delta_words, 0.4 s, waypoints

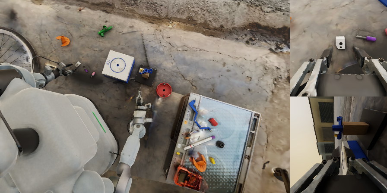R -40 1107 175, 2 9 100, 6 99 -9, 11. L -567 1224 369, 48 70 53, 74 -1 -67, 50. Camera 1253, 0 99 11, 100 0 0

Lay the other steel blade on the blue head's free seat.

R right 0 close 1 L right 3 down 10 away 11 tipaway 0 close 1
